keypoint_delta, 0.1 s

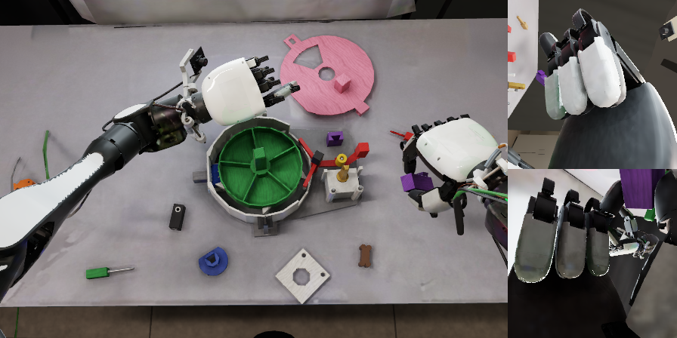R 230 710 225, -58 81 -5, 11 2 -99, 25, tips 33 95 73, 37 47 77, 25 72 2, 41 69 -11, 56 66 -23. L 4 720 394, 64 77 6, 77 -64 7, 74, tips 24 -124 76, 30 -27 86, 11 -76 7, 25 -76 -5, 41 -76 -18. Camera 856, -3 94 33, 100 3 0

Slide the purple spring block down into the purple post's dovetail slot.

R495505528475476473469476522 L500500500505496500496503500t500501500i500499500
